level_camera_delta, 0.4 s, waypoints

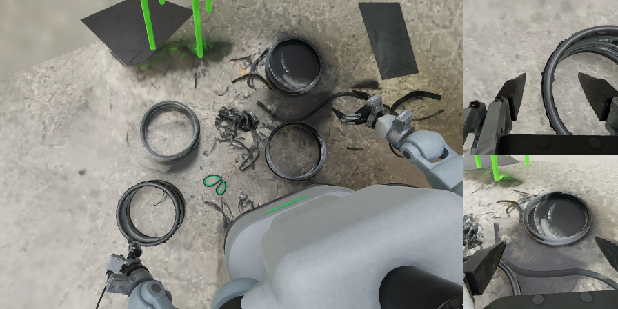R 407 873 262, -51 57 65, 79 0 62, 101. L -376 912 -270, -54 81 23, 40 0 92, 61. Camera 1115, 1 100 7, 100 -1 0

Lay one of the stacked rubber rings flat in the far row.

L501534497501500500493
